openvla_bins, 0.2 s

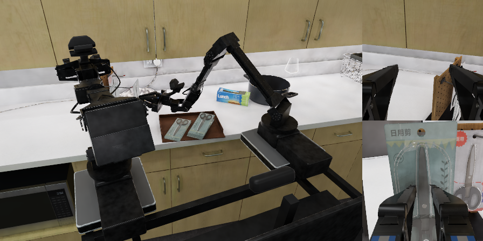R -184 -102 1187, -97 -20 12, 21 -52 83, 19. L -327 -194 848, -43 -51 74, 90 -22 37, 65. Camera 747, 0 -85 -53

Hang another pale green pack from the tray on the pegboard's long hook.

125 129 129 128 128 128 51 128 128 128 128 128 128 255
